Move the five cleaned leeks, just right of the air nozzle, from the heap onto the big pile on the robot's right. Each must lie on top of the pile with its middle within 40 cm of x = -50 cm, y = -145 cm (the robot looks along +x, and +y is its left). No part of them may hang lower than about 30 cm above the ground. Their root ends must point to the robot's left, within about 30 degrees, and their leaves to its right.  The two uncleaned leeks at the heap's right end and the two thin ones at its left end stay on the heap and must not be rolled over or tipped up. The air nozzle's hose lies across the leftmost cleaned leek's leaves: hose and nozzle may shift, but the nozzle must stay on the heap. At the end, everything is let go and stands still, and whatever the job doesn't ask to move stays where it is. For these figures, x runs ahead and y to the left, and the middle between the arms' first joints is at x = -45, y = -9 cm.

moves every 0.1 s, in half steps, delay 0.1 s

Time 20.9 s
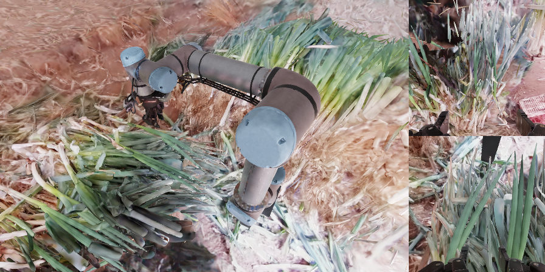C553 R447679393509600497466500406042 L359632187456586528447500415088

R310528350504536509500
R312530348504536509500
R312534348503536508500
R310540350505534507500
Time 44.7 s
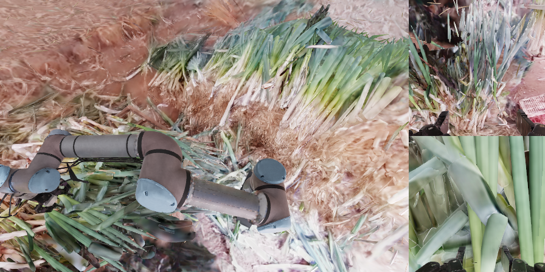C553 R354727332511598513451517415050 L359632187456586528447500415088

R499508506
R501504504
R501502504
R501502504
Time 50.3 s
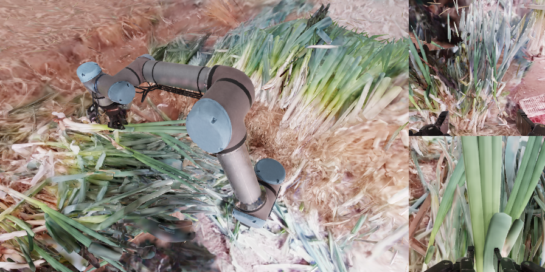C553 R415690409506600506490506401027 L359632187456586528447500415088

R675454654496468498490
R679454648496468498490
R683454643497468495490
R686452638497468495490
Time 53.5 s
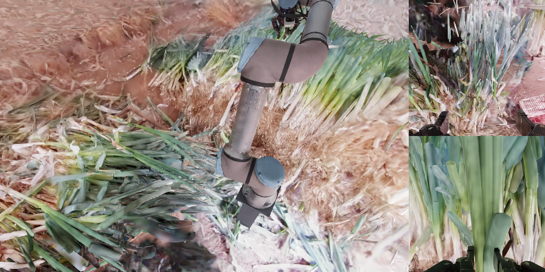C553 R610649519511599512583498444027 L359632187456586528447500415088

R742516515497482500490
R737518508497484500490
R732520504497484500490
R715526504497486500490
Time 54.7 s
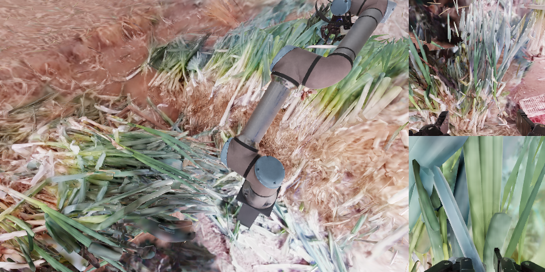C553 R672663524509599510590496456027 L359632187456586528447500415088

R523552508
R515534507
R508524504
R505516504
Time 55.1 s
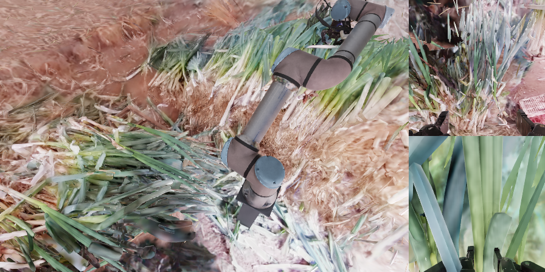C553 R675669525509599509590496457027 L359632187456586528447500415088

R504512502
R503508500
R503506500
hold
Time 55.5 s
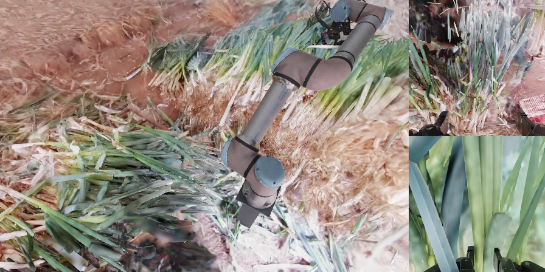C553 R675671525508599508590496457027 L359632187456586528447500415088

hold
R500500500498500501523
R500498500498500501523
R497498500498500501523
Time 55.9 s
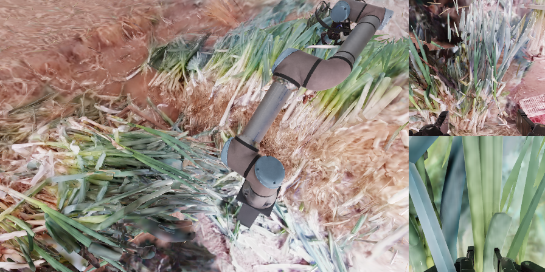C553 R675671525508599508590496457027 L359632187456586528447500415088

R497498500498500501523
R497498500500500500521
R498500501500500500505
hold
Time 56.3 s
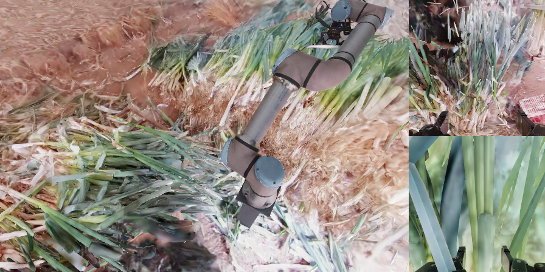C553 R675671525508599508590496457050 L359632187456586528447500415088

hold
hold
hold
R495488496
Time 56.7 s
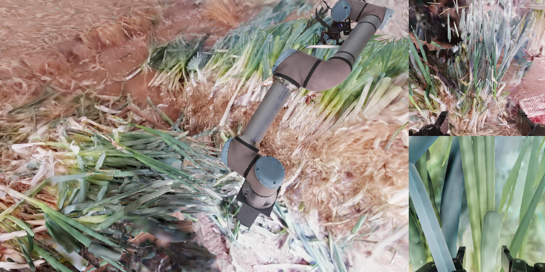C553 R675671525508599508590496457050 L359632187456586528447500415088

R492476491502500499500
R482446481506500498500
R474420469508500497500
R459386455511500495500
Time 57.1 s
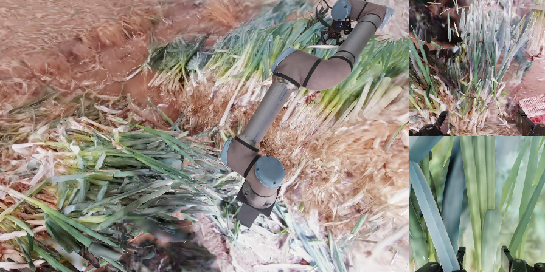C553 R674667524509599509590496457050 L359632187456586528447500415088

R450360442513502494500
R431360429513504494500
R417370419511506495500
R391404410508512497500
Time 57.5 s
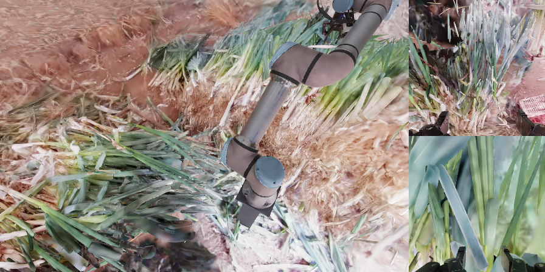C553 R667651517511598514590496456050 L359632187456586528447500415088

R369434403504516499500
R342470395501520502500
R326498387498524504500
R313516382496526505500
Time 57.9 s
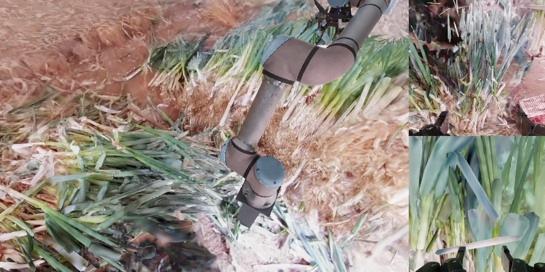C553 R651644505512598514586497449050 L359632187456586528447500415088

R306528379496528505500
R302532377496528505500
R299536376496530505500
R299536376495530506500
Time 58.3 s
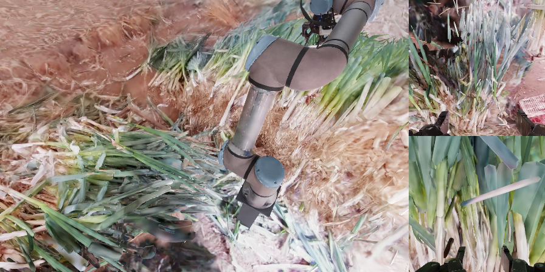C553 R627647491511599511580498440050 L359632187456586528447500415088

R299536376495530506500
R299536376495530506500
R299536376495528506500
R299536376496528505500
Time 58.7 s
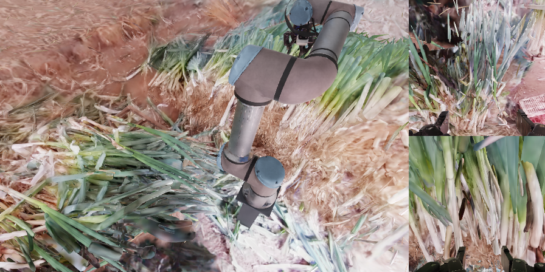C553 R603652476510599508571498430050 L359632187456586528447500415088

R299536376496528505500
R299538376497530507500
R299538376496530508500
R301538375496530508500
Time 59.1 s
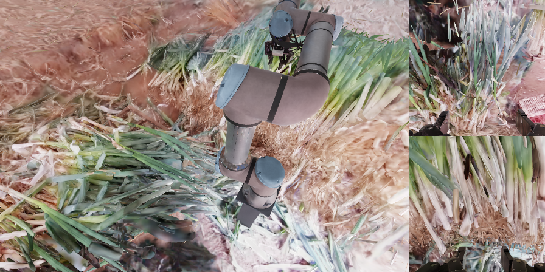C553 R578656461508600505563499422050 L359632187456586528447500415088

R301536375496530508500
R301536375496530508500
R299536376497530507500
R299536376497530507500
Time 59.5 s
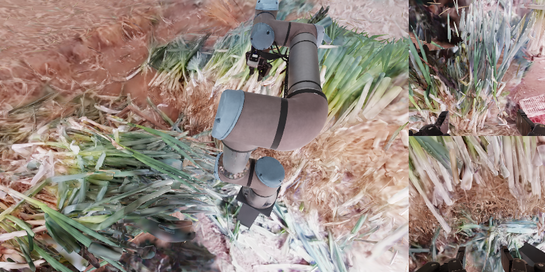C553 R554660447505600503552500415050 L359632187456586528447500415088

R299536376497530507500
R301536375499528508500
R301536375499528508500
R301536375499528508500
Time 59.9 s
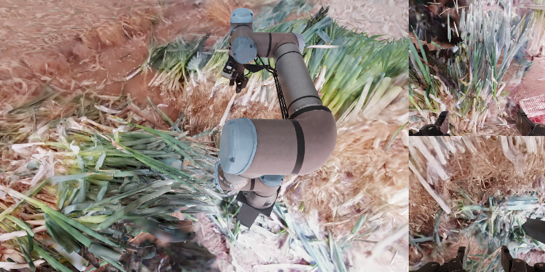C553 R530665432503600502541500409050 L359632187456586528447500415088

R301536375499530508500
R299534376499530508500
R299534376499530508500
R298534375499530508500
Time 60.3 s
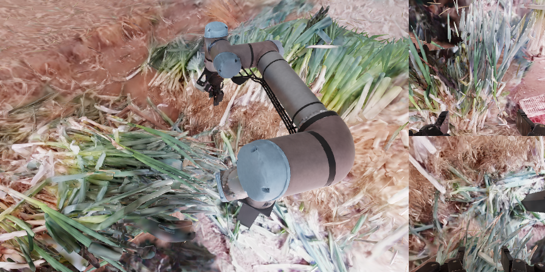C553 R505669418499600501530501404050 L359632187456586528447500415088

R298536375499530508500
R300536374499530508500
R300536374500530507500
R298536375500530507500
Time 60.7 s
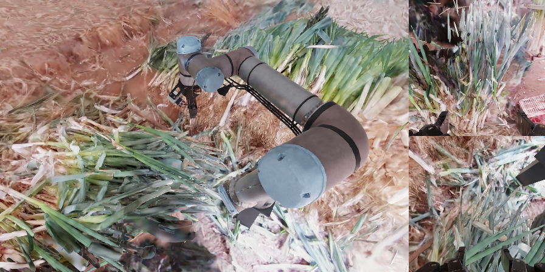C553 R481674403496600501517502401050 L359632187456586528447500415088

R297534376500530507500
R297534376501530509500
R297534376501530509500
R297534376501530509500
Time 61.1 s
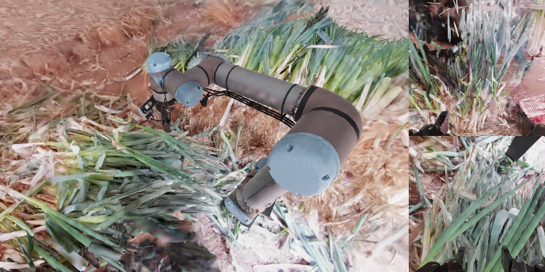C553 R457678388493600502504502400050 L359632187456586528447500415088

R297534376501530509500
R297534376503530508500
R297536376503530508500
R297536376503528508500
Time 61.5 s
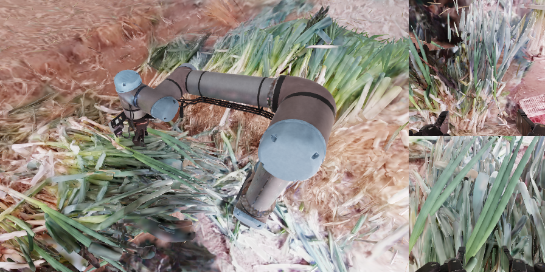C553 R432682374490599504492503400050 L359632187456586528447500415088

R297536376503528508500
R298536377503530508500
R298536377503530508500
R298538377503530508500
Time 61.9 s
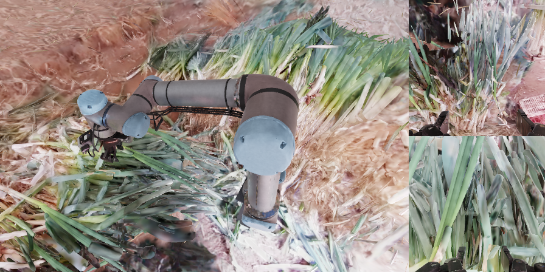C553 R408687359488599507479504402050 L359632187456586528447500415088

R297538376503530508500
R298544375503528508500
R300548374503528505500
R303556374503526505500
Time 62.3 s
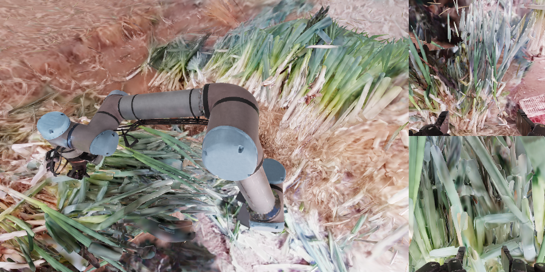C553 R384691345486599510467504406050 L359632187456586528447500415088

R306562375502526503500
R320566381502524503500
R334568387502522503500
R359564403501518502500
